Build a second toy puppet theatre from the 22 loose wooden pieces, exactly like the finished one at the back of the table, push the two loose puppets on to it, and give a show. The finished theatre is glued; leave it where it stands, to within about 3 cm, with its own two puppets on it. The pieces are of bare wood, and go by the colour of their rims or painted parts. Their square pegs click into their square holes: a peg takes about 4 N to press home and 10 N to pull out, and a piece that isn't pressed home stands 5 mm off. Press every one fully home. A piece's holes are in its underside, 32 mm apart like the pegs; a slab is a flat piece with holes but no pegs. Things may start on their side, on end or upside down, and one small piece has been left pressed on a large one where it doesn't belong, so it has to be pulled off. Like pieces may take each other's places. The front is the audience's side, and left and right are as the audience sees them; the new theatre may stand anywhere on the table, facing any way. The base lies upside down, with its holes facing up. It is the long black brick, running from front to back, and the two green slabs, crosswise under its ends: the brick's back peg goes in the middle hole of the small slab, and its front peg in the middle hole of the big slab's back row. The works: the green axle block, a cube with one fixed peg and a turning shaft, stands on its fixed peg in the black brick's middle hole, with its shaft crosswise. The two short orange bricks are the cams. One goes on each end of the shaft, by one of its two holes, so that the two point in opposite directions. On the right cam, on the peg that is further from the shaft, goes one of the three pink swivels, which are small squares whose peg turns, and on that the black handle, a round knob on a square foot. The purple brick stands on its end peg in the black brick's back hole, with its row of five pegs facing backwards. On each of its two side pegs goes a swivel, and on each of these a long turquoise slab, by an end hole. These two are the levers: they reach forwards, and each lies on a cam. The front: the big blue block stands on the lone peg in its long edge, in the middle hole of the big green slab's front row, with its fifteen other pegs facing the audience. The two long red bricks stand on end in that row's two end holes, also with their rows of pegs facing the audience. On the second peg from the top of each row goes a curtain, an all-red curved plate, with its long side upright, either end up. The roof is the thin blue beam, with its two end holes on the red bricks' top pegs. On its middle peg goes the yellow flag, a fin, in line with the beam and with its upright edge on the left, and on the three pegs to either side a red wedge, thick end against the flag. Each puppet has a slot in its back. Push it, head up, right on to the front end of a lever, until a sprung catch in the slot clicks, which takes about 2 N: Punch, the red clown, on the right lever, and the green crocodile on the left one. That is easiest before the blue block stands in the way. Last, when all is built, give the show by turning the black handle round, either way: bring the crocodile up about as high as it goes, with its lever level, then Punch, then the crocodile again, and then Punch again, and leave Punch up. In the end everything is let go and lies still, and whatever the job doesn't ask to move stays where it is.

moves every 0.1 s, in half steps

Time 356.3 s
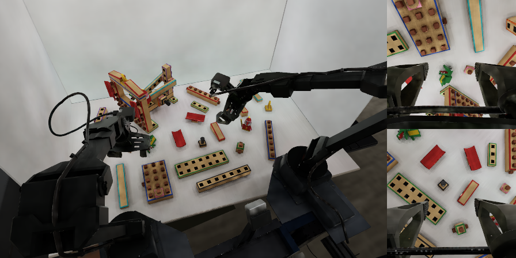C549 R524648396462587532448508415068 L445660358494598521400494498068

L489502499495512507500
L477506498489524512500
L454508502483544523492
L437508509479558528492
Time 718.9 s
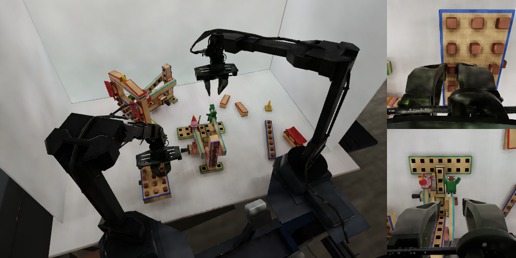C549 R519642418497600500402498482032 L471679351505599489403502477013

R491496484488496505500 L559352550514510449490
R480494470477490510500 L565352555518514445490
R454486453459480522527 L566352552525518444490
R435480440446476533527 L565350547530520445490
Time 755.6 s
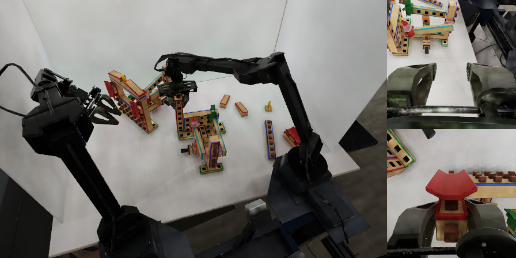C549 R484664422498600502402498482031 L441629373579561488505475403043

R502510496
R503512495
R502512496
R503512495
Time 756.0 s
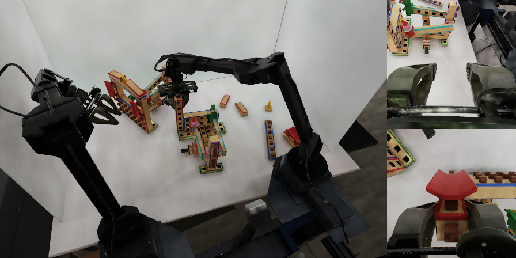C549 R484665422498600502402498482031 L441629373579561488505475403043

R502508496
R502508496
R502508496
R502508499
R502506499
R500506497
R500506497
R502506499
R500504497
R499504498
R500504497
R502504499
R502504499
R500500500
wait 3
R500496500
R501490502499500498490
R497490500
R496490498
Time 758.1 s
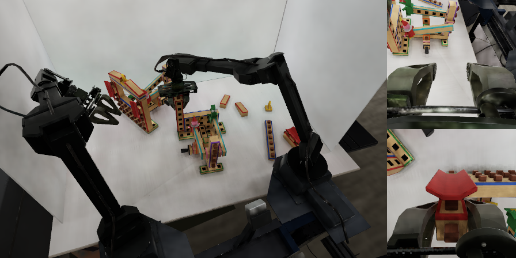C549 R484665422499600501402499482031 L441629373579561488505475403043

R496494501
R496496501
R498500494
R502504487500498500490
R498504491
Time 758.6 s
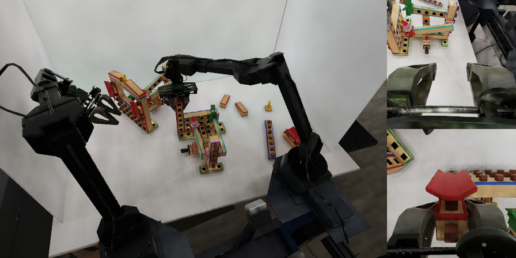C549 R484666421498600501402499482031 L441629373579561488505475403043

R492498497499500498490
R492494507
R493494514
R497494515
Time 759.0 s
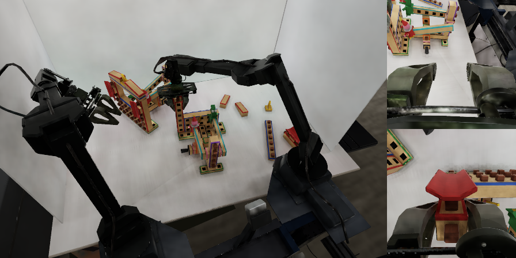C549 R483666422500600500402500482031 L441629373579561488505475403043

R503494516503500503490
R506494510
R511494506
R510490499
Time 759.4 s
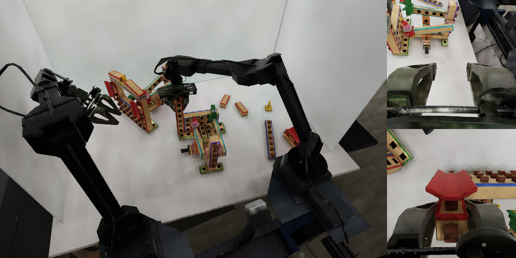C549 R484667422499600501402499481031 L441629373579561488505475403043

R509486495
R503486495502500499490
R500486494
R496488495
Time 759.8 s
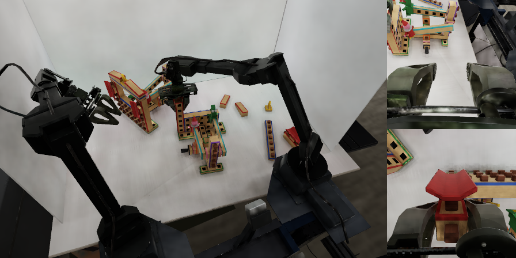C549 R484667421499600501402499482031 L441629373579561488505475403044

R494488502
R495490507
R495494512
R499492514
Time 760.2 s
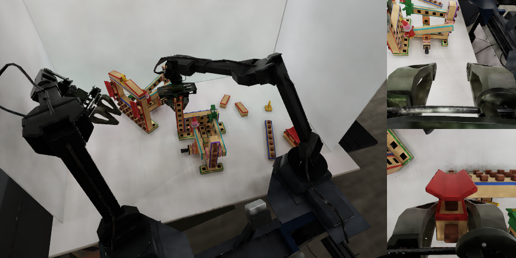C549 R484666421500600501402500482031 L441629373579561488505475403044

R503494513
R505494509
R507494508
R507494502
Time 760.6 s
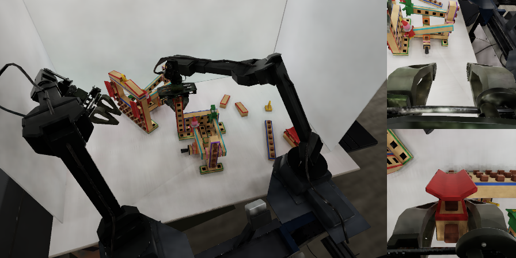C549 R484667421500600501402500481031 L441629373579561488505475403044

R504492499
R503490497
R502490499
R503492503
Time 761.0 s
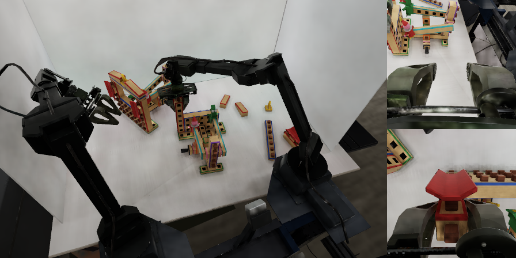C549 R484667421499600501402500481031 L441629373579561488505475403044

R501494507
R501494507
R500492506
R501492507
R501494507
R501492507
R501494507
R500494506
R501496507
R500496506
R501498504
R501498504
R501498504
R501496504
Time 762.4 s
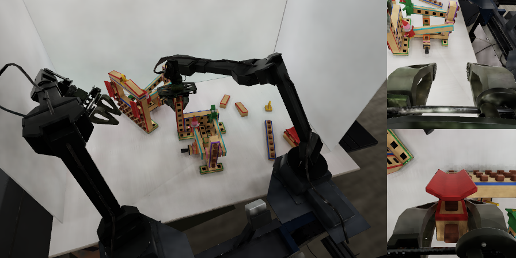C549 R484666422500600501402500481031 L441629373579561488505475403044

R501496504
R501498504
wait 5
R501498504
hold
R503506500
R504516502498502501490
R507522499
R509526492496502498490
R508528488496500495490
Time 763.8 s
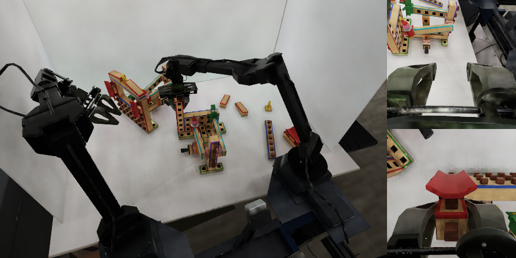C549 R484667423498600502402499482031 L441629373579561488505475403044

R510528487495500494490
R513532484493500492490
R514536483493500492490
R513536484493500492490
R513534484493500492490
R511530482493498492490
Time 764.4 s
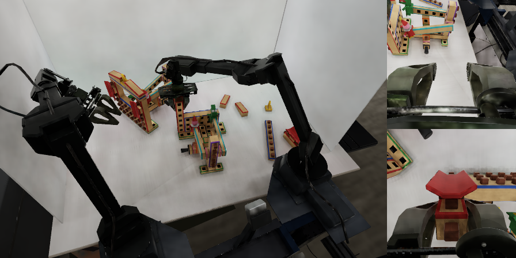C549 R484668423498600502402499483031 L441629373579561488505475403044

R511532482493498492490
R510522487495498494490
R504512489497498497490
R502506490
R501500492497498500490
R501500492
R501500492
R501500492
R499500490
R499500490
R501500492
R499500490
R501500492
R499502490
R501500492
R501502492
R499500493
R498500494
R498500494
R499502493
R499500496
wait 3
R500500500500500500514
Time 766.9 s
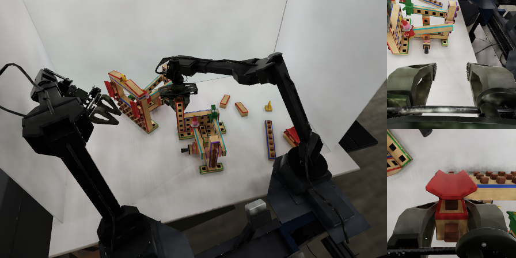C549 R484668423498600501402499482031 L441629373579561488505475403044

R499500498500500500514
R498500501500500500511
R495498504
R494498502
R494498502
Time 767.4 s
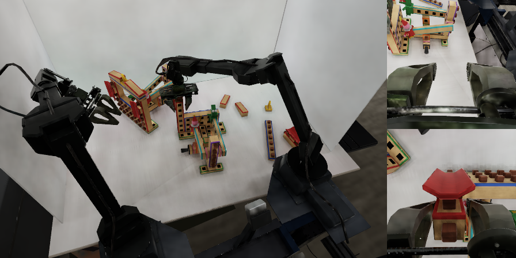C549 R485668422499600500402499482044 L441629373579561488505475403044

R494498502
R496500501
hold
R496498501
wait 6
R505482496499500498500
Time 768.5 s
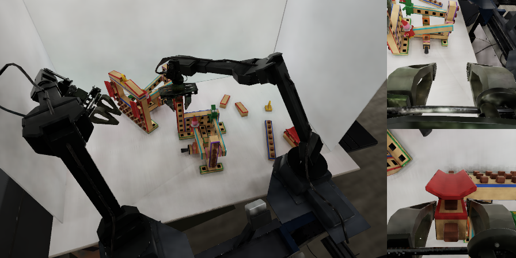C549 R484667422499600500402499482044 L441629373579561488505475403044

R508462493496500495500
R505440493
R500424494
R499416498
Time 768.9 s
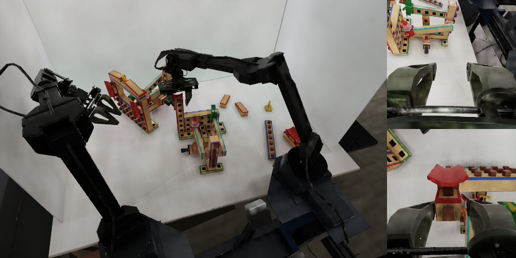C549 R485659421502600498402501482044 L441629373579561488505475403044

R500412503501502502500
R519412513503516500500
R541410523504530502500
R575434535506552500507
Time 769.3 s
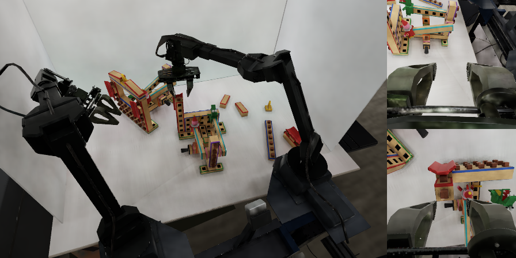C549 R488646422501600499400501493045 L441629373579561488505475403044

R609460546505568496507
R636496541502580490500
R647520529500582484500
R649536514499582480500
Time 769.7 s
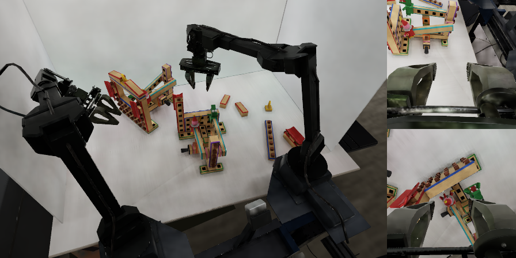C549 R510645428506600498409506541050 L441629373579561488505475403044

R649546504497580479500
R645554497495580475500
R647558493493580474500
R645564491491580468500
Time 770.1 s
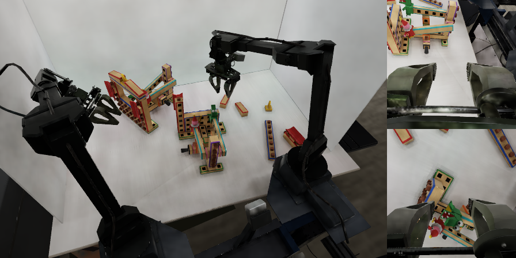C549 R534653428516598489441518579050 L441629373579561488505475403044

R643564491491582465500
R640566491489582459500
R637570490486580456500
R636574489482580452500
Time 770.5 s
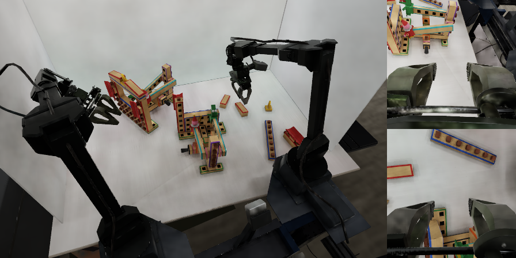C549 R555663429527593475493528596050 L441629373579561488505475403044

R633570489480580449500
R631568487479578445500
R628564493480578443500
R625562492480576440500
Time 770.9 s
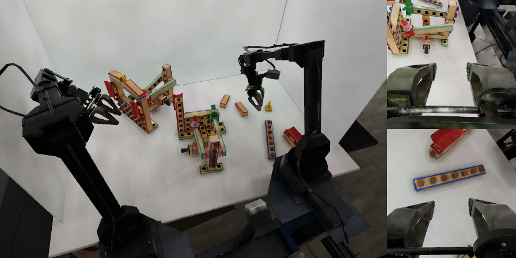C549 R574672428536581453542531586050 L441629373579561488505475403044

R626560490480574440500
R622564482479568439500
R619566476478566437500
R603566467479554445500
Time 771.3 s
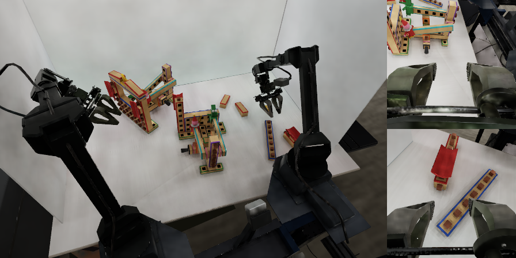C549 R595685427535561429585511551050 L441629373579561488505475403044

R591564461482544452500
R562552455486524472500
R538540449488508486500
R519522460490502495500
